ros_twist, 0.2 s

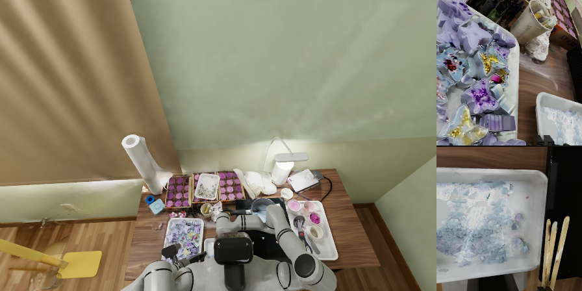R 91 -43 101, -36 -22 -91, 3 -97 22, 1. L 169 134 55, 43 -54 -72, 0 -80 60, 5. Camera -88 34 1276, 63 0 -78, -4 -100 -3

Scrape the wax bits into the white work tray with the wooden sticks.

right_twist: {linear: {x: 0.040, y: -0.138, z: 0.034}, angular: {x: -0.02, y: 0.00, z: 0.06}}
right_gripper: {position: 0.000}
left_twist: {linear: {x: 0.000, y: 0.000, z: 0.000}, angular: {x: 0.00, y: 0.00, z: 0.00}}
left_gripper: {position: 0.000}
